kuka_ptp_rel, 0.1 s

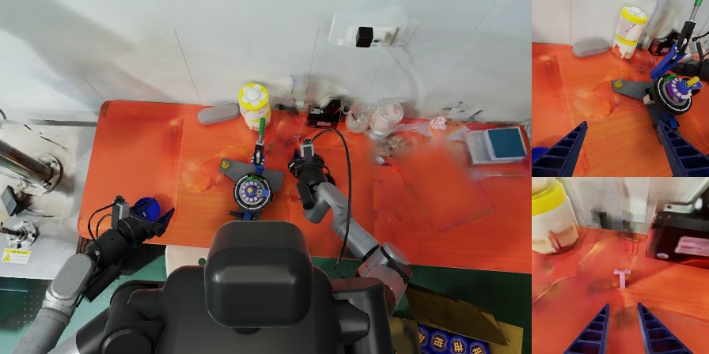R joints -26 -31 39 -82 16 30 -28, 536 -169 37, 86 15 -48, 17 -99 0, 32. L joints 47 62 14 -130 -47 -20 -24, 293 268 212, 74 -54 -39, -44 -84 32, 79. Camera 41 -34 1244, 31 0 -95, -1 -100 0

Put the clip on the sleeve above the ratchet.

R: PTP_REL {A1 -0.83, A2 0.69, A3 -0.04, A4 1.79, A5 0.11, A6 -0.73, A7 0.03}
R: GRIP(31.9)
L: GRIP(79.3)
